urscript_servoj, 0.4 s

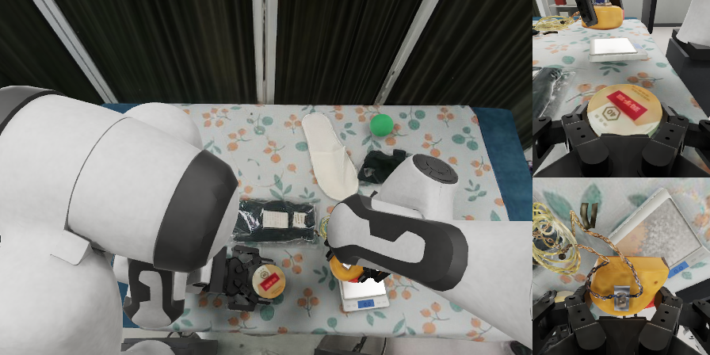R joints 19 -12 -4 -169 23 142 -18, 245 -147 88, -28 19 -94, -55 -84 -1, 65. L joints -30 30 18 -163 -107 102 144, 210 14 18, 0 -92 -39, -100 0 0, 71. Camera 96 25 864, 40 2 -92, 7 -100 2
servoj([0.3267, -0.2028, -0.0729, -2.9509, 0.4073, 2.4771, -0.3086]) # right
rq_move(60) # right
servoj([-0.5323, 0.5186, 0.3065, -2.8474, -1.8676, 1.7734, 2.5122]) # left
rq_move(42) # left

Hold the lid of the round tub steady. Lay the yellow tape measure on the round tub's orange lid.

servoj([0.5856, -0.2032, 0.1408, -2.9576, 0.9703, 2.7080, 0.2454]) # right
rq_move(181) # right
servoj([-0.5300, 0.5288, 0.3047, -2.8419, -1.8720, 1.7687, 2.5179]) # left
rq_move(162) # left
